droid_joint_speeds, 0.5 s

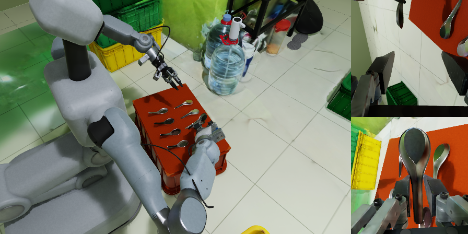R joints -40 13 -25 112 113 -20 -8, 424 -141 372, 44 74 -51, 21 -64 -74, 18. L joints -39 -24 94 -111 22 -26 5, 440 58 457, 23 -81 -54, -9 54 -84, 58. Camera -52 -659 1318, 33 51 -79, 84 -55 0

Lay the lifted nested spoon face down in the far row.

[0.33, 0.52, 0.01, 0.27, 0.29, -0.12, 2.00, 0.96, -0.14, 0.19, -0.10, -0.08, -1.02, 0.44, 0.98, 0.43]
